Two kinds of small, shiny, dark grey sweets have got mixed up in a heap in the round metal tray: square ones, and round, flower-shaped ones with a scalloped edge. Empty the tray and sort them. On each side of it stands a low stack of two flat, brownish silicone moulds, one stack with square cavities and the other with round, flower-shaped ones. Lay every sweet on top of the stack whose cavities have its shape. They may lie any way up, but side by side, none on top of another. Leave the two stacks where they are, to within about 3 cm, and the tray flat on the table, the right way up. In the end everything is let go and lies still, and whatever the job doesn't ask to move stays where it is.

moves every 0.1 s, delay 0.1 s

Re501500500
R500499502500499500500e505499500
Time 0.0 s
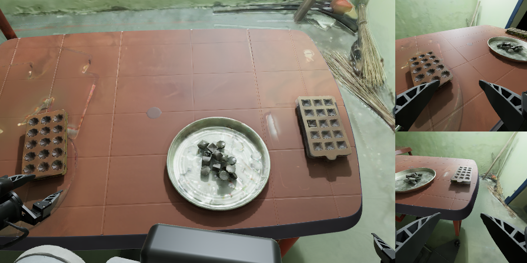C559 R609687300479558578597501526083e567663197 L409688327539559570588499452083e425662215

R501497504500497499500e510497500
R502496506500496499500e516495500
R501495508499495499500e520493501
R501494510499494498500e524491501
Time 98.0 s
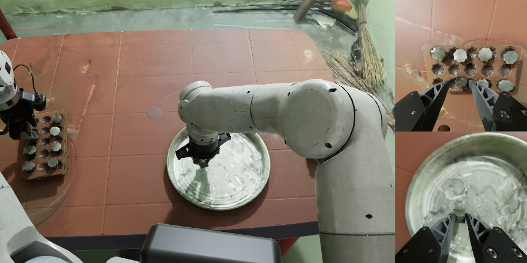C559 R506704350500600499591500541022e548588310 L386694370500600500519500402039e413585310

R522459514503495500490 L499466500
R539466524504490499490e534483494 L499477500
R552481529505485498490e539495496 L499490498
R554493531506481498490 L499497499
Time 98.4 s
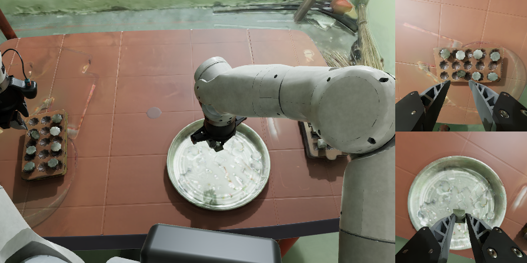C559 R520690359502600506584496554022e558581307 L386684370500600500519500402039e413579307

R558499529506479496490 L499501498
R557500530507477496490e520497495 L499501498
R556499531507475495490e509491494
R563497532508474491490
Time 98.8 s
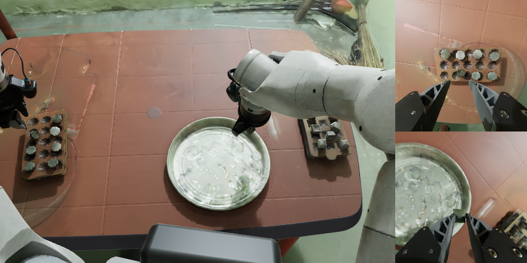C559 R543690372504598517558484580021e569581305 L386684370500600500519500402039e413579307

R561497532507475491490
R561498531507476490490
R562497533507477490490
R562498531506478490490
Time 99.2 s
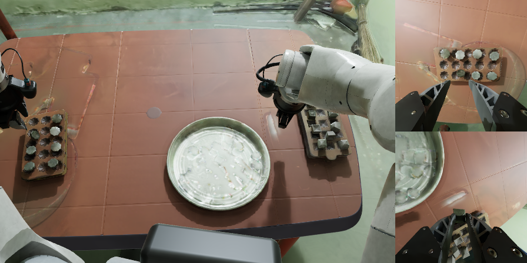C559 R568689385508595530521469593021e573582304 L386684370500600500519500402039e413579307

R563499532505481490490
R563500531504484491490
R558502529503490494490
R553504526501496496490
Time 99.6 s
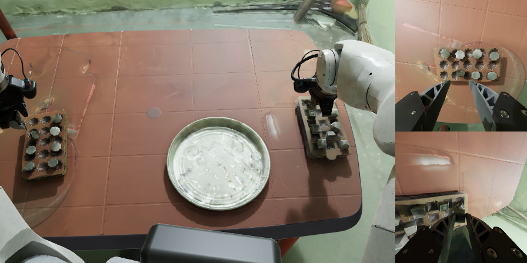C559 R592689398510592538494462592021e576590306 L385684370500600500519500402039e413579307

R532514516
R516523507
R504522501
R500516501
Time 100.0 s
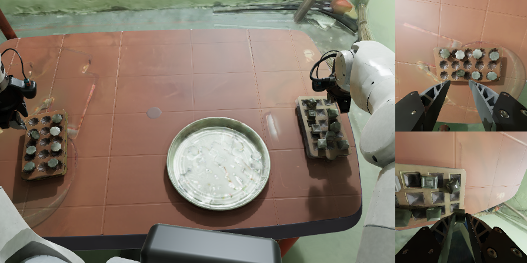C559 R602696401512592538493462592021e577601308 L385684370500600500519500402039e413579307

R498510502
R498507501
R498503501501500500519
R498500501501500500519
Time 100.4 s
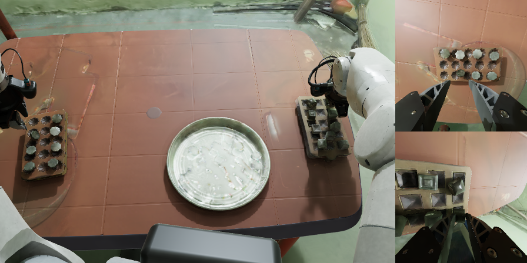C559 R601699402512591539493462592024e577604308 L385684370500600500519500402039e413579307

R498500500500499500515
R499499501
hold
hold
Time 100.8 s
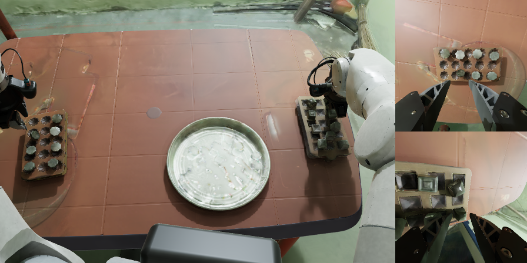C559 R601699402512591539492462592039e577603308 L385684370500600500519500402039e413579307

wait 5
R500492500
R500485500
R501473500
R502467499
R502470500
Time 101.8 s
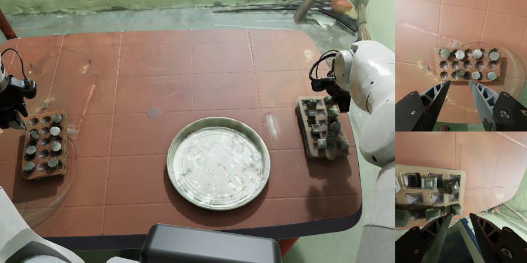C559 R601689402512591539492462592039e577598307 L385684370500600500519500402039e413579307

R501479499
R501491498
R501497499
R501501498
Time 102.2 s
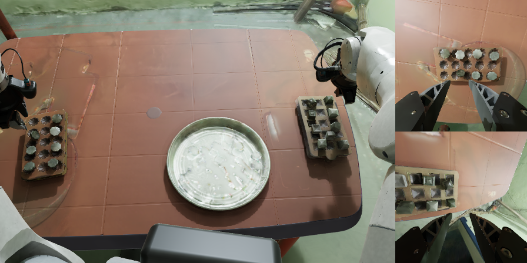C559 R601684402512591539492461592039e578593306 L385684370500600500519500402039e413579307

R501501498
R501501498
hold
hold
hold
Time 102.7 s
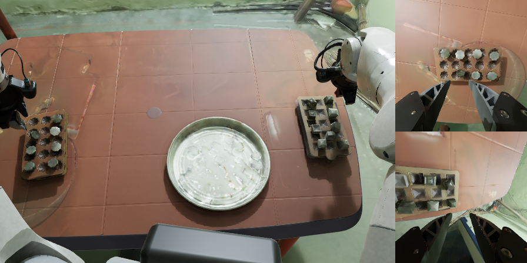C559 R601684402512591539492462592039e578593306 L385684370500600500519500402039e413579307

hold
hold
hold
hold
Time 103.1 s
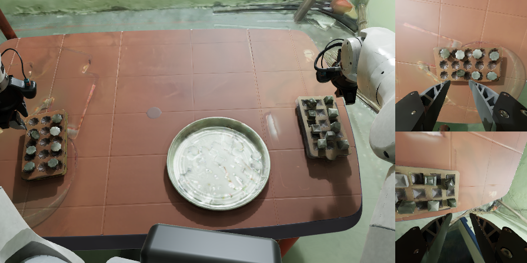C559 R601684402512591539492462592039e578593306 L385684370500600500519500402039e413579307

hold
hold
hold
hold
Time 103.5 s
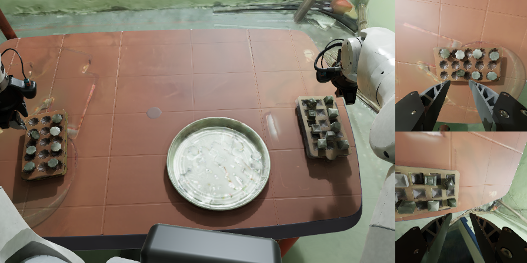C559 R601684402512591539492462592039e578593306 L385684370500600500519500402039e413579307

hold
hold
hold
hold
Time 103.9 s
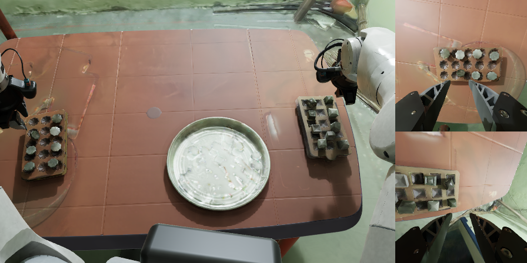C559 R601684402512591539492462592039e578593306 L385684370500600500519500402039e413579307

done
